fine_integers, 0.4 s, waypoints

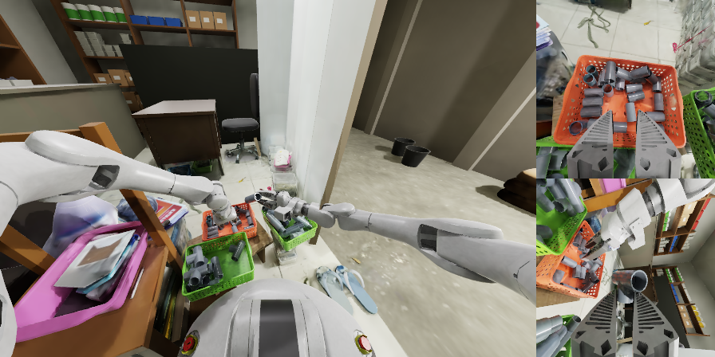R 645 68 256, 55 82 -16, 19 7 98, 36. L 604 233 103, 39 6 -92, 38 -92 10, 53. Base. Camera 40 23 758, 84 0 -55, 0 -100 0
64518,6782,25583,7528,20576,18049,3579,60390,23332,10321,29930,6261,6238,5332,0,0,0

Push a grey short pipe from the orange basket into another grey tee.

65748,6410,26943,4804,22045,17246,0,60292,20647,10589,29733,7125,3435,5470,-1,-6,-5
